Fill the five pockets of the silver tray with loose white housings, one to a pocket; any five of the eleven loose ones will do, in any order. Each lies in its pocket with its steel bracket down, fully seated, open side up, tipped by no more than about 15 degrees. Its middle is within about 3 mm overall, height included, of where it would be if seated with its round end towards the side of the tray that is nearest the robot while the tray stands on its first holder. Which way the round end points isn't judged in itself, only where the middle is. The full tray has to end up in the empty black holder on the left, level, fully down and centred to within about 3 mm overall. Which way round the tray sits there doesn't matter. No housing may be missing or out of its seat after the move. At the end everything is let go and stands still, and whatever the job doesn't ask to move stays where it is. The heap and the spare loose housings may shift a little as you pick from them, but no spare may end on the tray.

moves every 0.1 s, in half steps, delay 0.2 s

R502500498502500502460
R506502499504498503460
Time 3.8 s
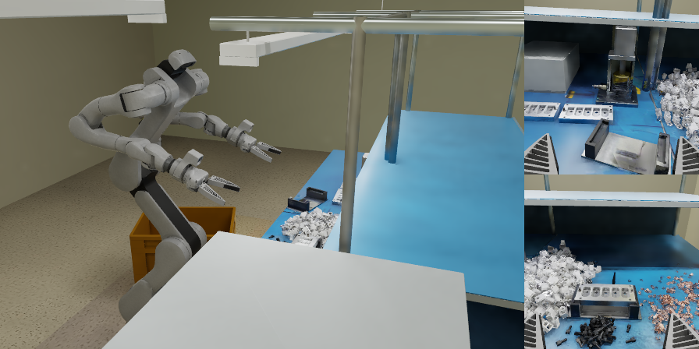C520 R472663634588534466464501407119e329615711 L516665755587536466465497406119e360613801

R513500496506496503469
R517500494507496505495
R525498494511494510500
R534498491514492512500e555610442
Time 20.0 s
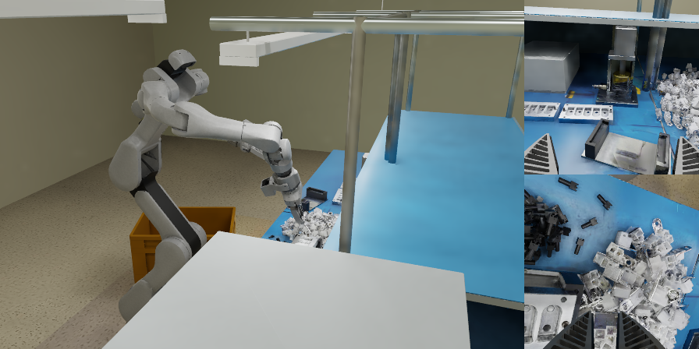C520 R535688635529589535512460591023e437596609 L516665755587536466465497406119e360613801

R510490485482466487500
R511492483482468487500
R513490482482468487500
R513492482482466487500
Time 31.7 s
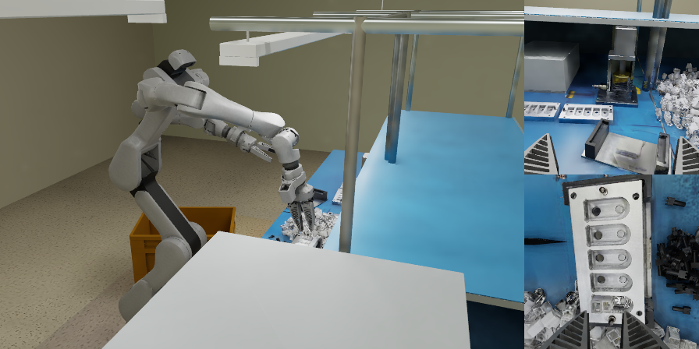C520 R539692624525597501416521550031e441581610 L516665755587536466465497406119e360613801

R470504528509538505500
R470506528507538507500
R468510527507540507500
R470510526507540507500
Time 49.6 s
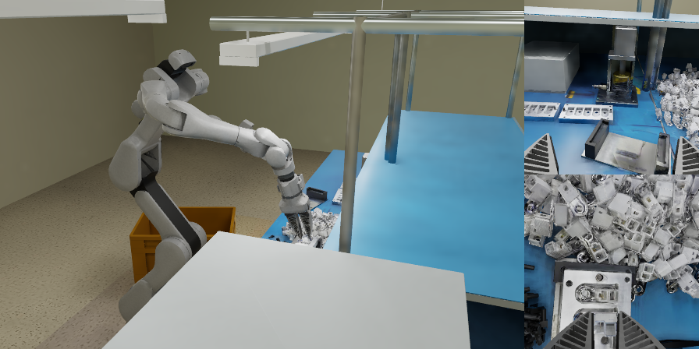C520 R537696616529595511590477463022e430595605 L516665755587536466465497406119e360613801

R500506498
hold
hold
hold
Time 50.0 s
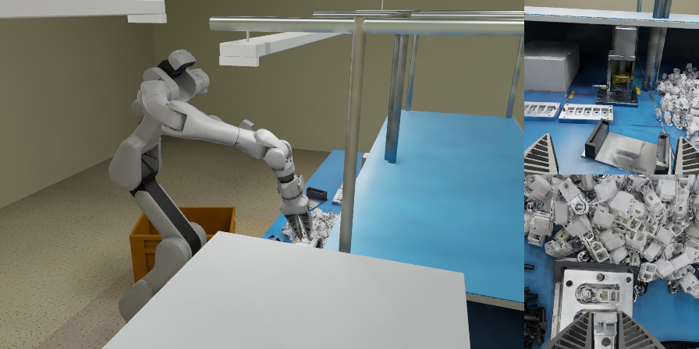C520 R537697616529595511590477463022e430595605 L516665755587536466465497406119e360613801

R500502498500500502514
R500502498500500502509
R500500500500500500506
hold
hold
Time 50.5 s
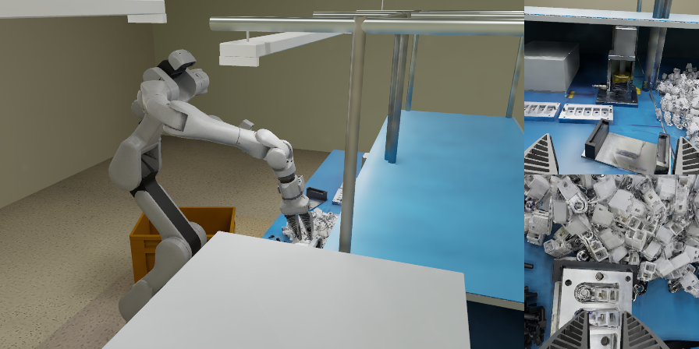C520 R537697616528595511590477463031e430595605 L516665755587536466465497406119e360613801

hold
R507486497
R513470494499500496500
R513458496
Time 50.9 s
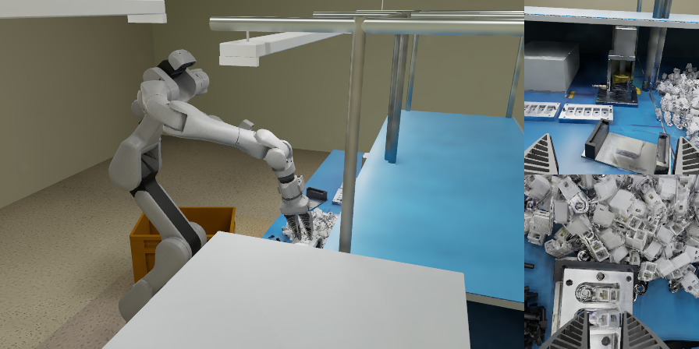C520 R537697616528595511590478463031e430595605 L516665755587536466465497406119e360613801

R509456497
R507458517495506503500
R506460537491508507500
R508464566489510508500
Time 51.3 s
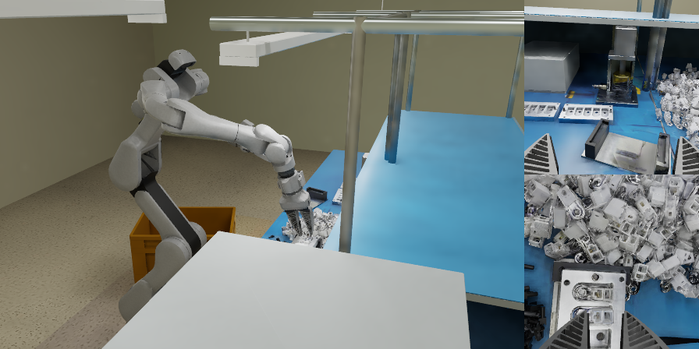C520 R537691616528596508590477462031e432592606 L516665755587536466465497406119e360613801

R509468574488510510500
R510472568488508510500
R508474570488510510500
R507476576486512510500e572498559
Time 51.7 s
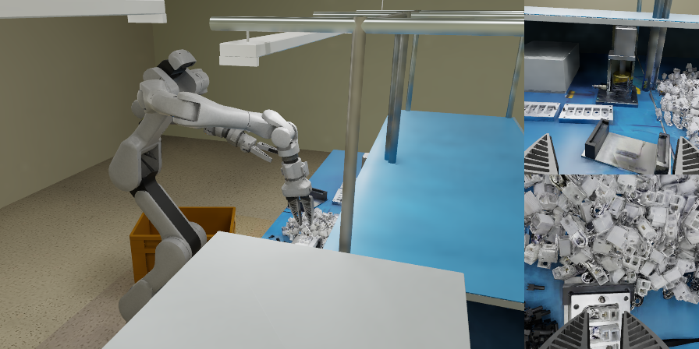C520 R538687626522598500589480459031e440589610 L516665755587536466465497406119e360613801

R508478578486510510500e576498570
R501496549493506507500
R500494551493506507500
R501490563488510510500
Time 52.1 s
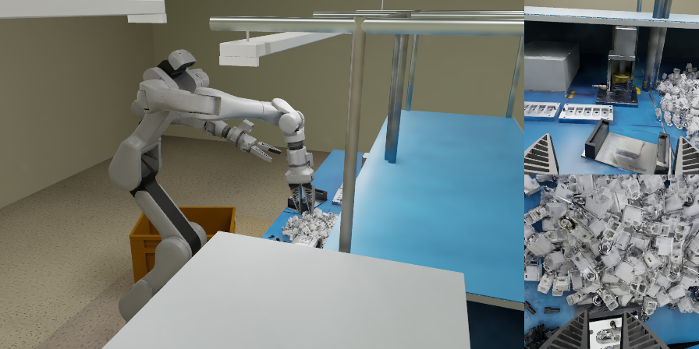C520 R540683641515598489587482454031e455587623 L516665755587536466465497406119e360613801

R504486581486510510500
R504488553491506507500
R503492549493506505500
R503494549493508505500
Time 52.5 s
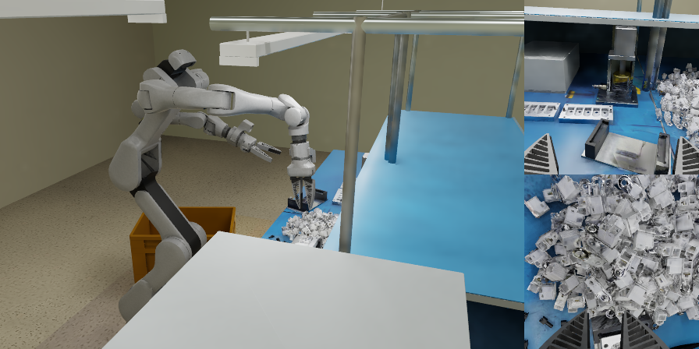C520 R540681652508598481585483451031e464587636 L516665755587536466465497406119e360613801

R502494555493506505500
R501496545495504505500e522482566
R501496535495504503500e516480555
R513494522
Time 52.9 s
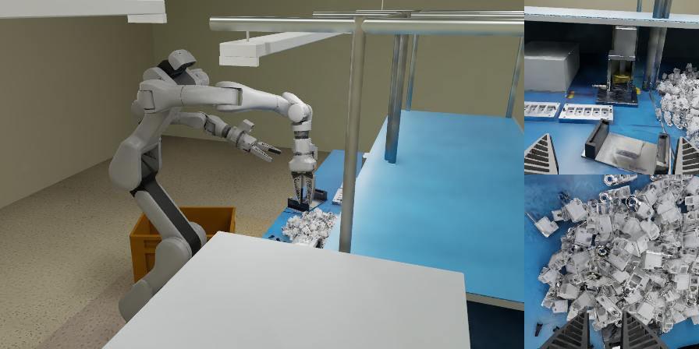C520 R540682659504597476584484448031e469587647 L516665755587536466465497406119e360613801

R506506511
R499514504
R497516504
R499514504
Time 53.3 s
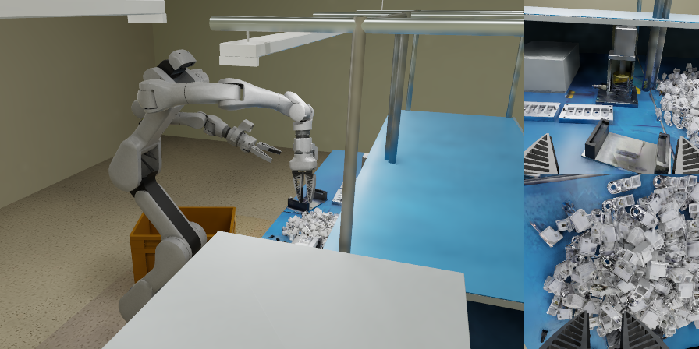C520 R541682663504596474583483447031e471586653 L516665755587536466465497406119e360613801

R499512504e502492510
R501512504e502488510
R510500503
R506498503
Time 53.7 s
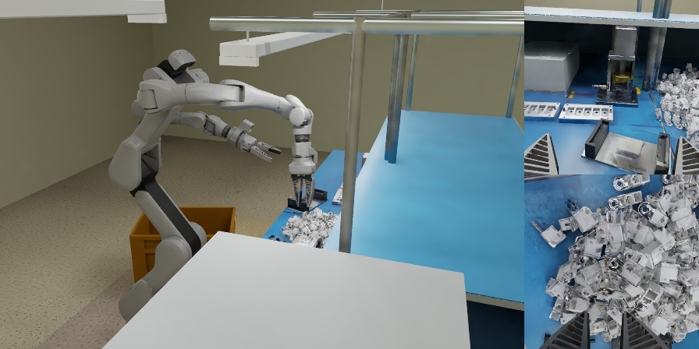C520 R540686663502597474583484447031e471586654 L516665755587536466465497406119e360613801

hold
hold
hold
hold
hold
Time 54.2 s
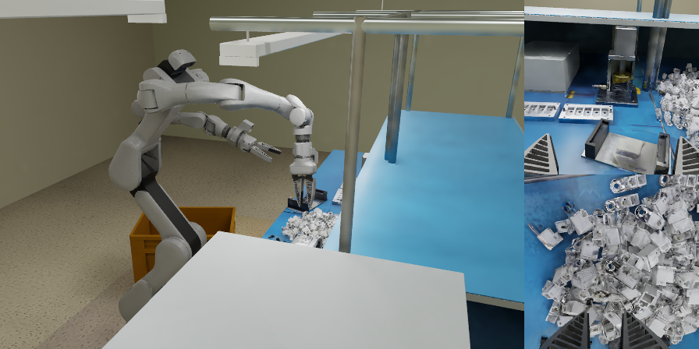C520 R541686663503596474583483447031e471586655 L516665755587536466465497406119e360613801

hold
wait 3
R496500497
R492502497500496498500
R488502496502492498500
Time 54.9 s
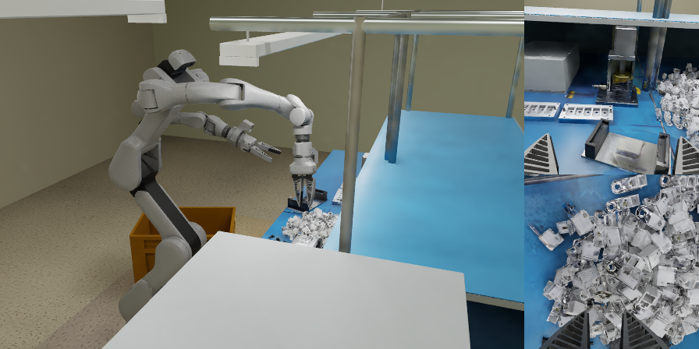C520 R541686663503597474583483447031e471586654 L516665755587536466465497406119e360613801

R485502492502492498500
R483500491505486495500e482472443
R479502491505482493500e475466427
R482496483506474487500
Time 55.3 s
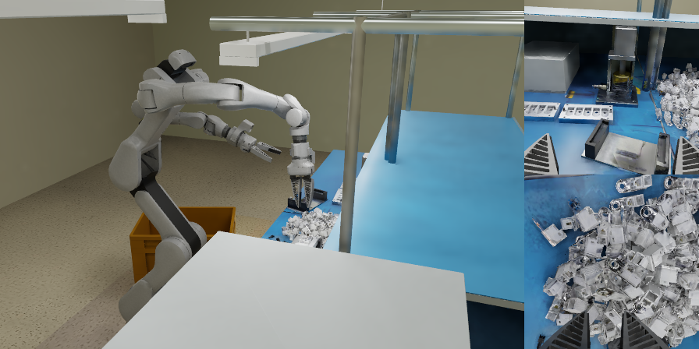C520 R539687662507597476586482452031e469584647 L516665755587536466465497406119e360613801

R476500484506468485500
R474500488506466485500
R478500485505464483500
R478498485503464480500e429472419
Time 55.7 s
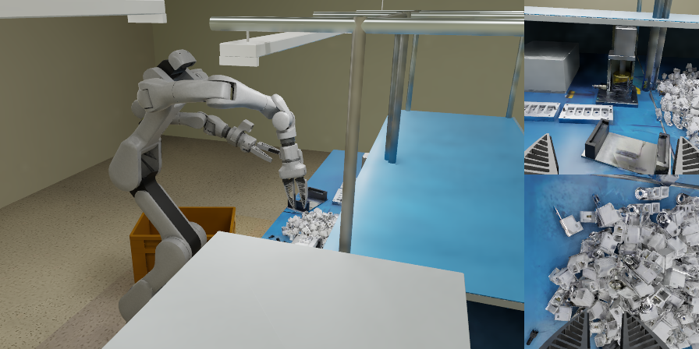C520 R535687661520597483592476469031e461579631 L516665755587536466465497406119e360613801

R477498488503466478500e426474426
R485494492501466478500
R483496491501466478500
R483496493500466476500
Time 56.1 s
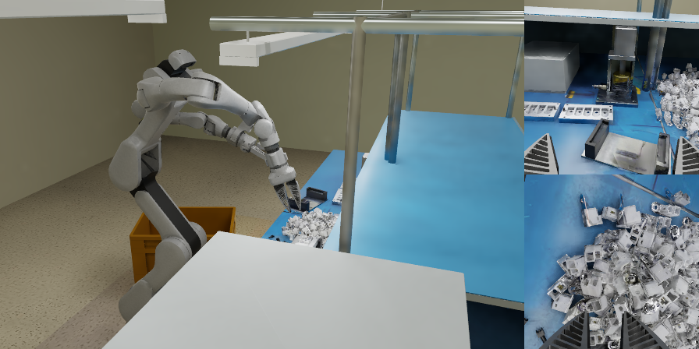C520 R530688657538592492592462495031e445575614 L516665755587536466465497406119e360613801

R483496495498466475500
R484498498495468477500
R484500496495470477500
R496506499498482484500e458510482
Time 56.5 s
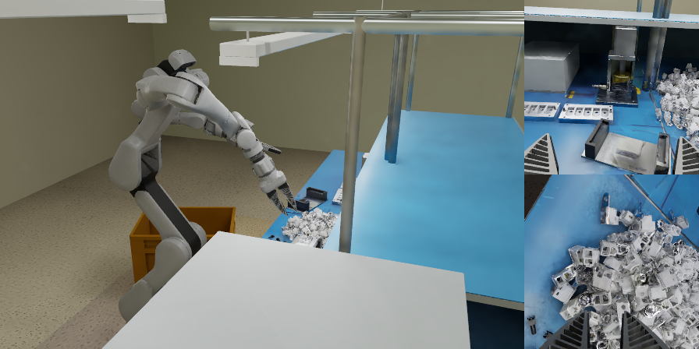C520 R527689655551586500585449515031e433573606 L516665755587536466465497406119e360613801

R507508505501492494500e487518494
R505516505
R504516501
R504514503498498498500
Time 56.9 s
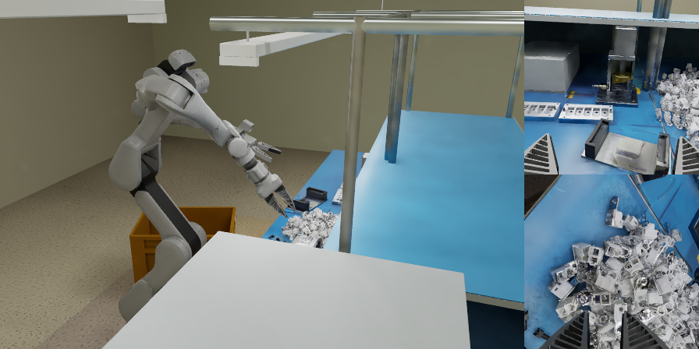C520 R526691654559581505578442524031e426574603 L516665755587536466465497406119e360613801

R505512505
R504514501
R506512499
R506508501
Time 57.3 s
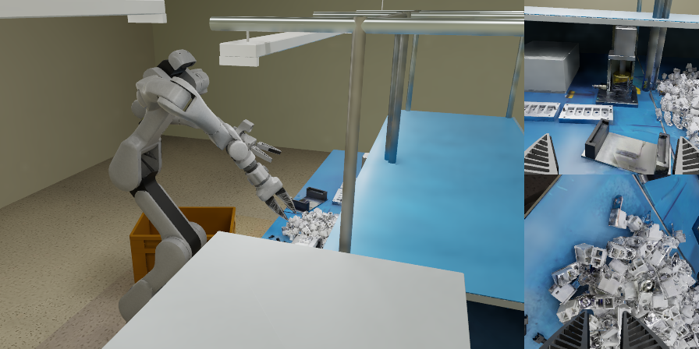C520 R527693655559581505577442525031e427576603 L516665755587536466465497406119e360613801

R504504503
R501502504
R501500504
hold
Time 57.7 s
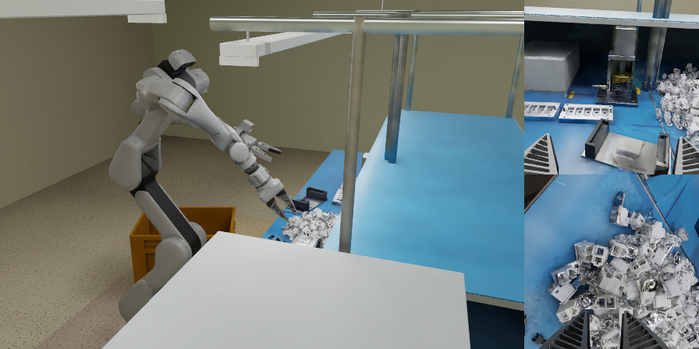C520 R528694654559581505577442525031e428577603 L516665755587536466465497406119e360613801

hold
hold
hold
hold
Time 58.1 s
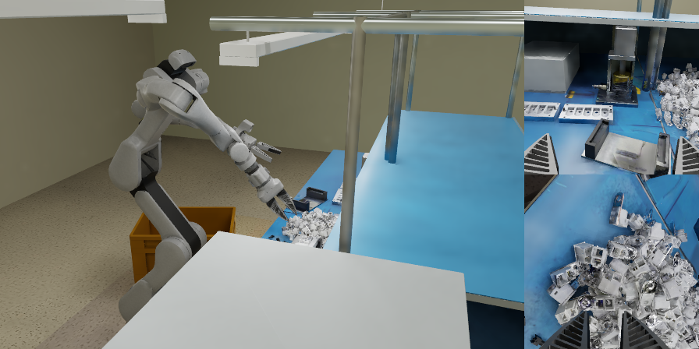C520 R528694655559580505577442525031e428577603 L516665755587536466465497406119e360613801

R502504500
R504508501
R506510499
R506508499
R506508499
R508510501
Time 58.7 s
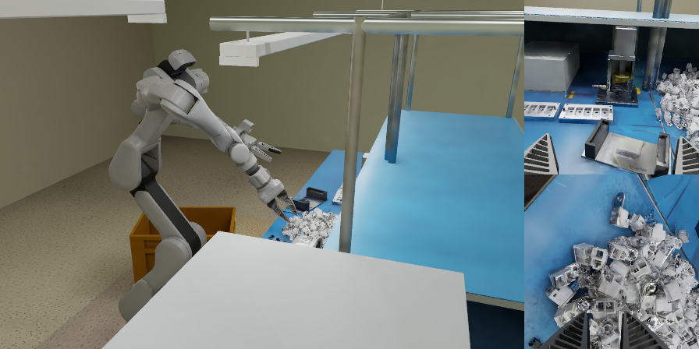C520 R528696655559580505577442525031e429578603 L516665755587536466465497406119e360613801

R506510501
R504510501
R506510503
R506510503
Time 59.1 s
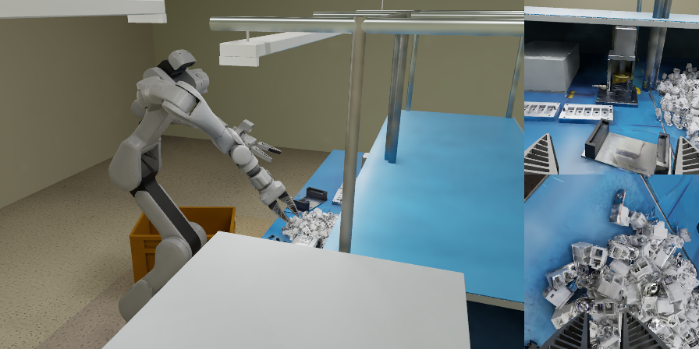C520 R530697655559580505577442526031e430579604 L516665755587536466465497406119e360613801

R504512503
R502510500
R502510500
R504510501
